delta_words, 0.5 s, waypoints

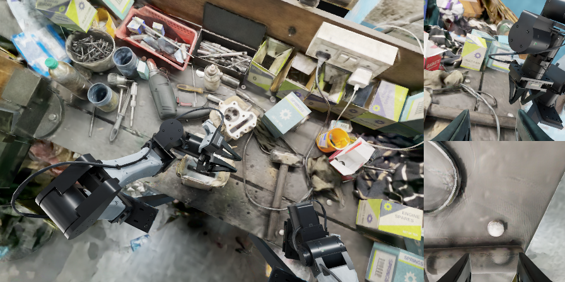R 230 781 -142, 0 100 -3, -14 -3 -99, 35. L 57 654 63, 92 0 -39, -37 -36 -86, 34. Camera 844, 0 98 18, 100 0 0

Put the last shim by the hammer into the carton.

R left 4 down 12 near 5 tipaway 1 ccw 1 close 1 L right 0 tipaway 0 open 1
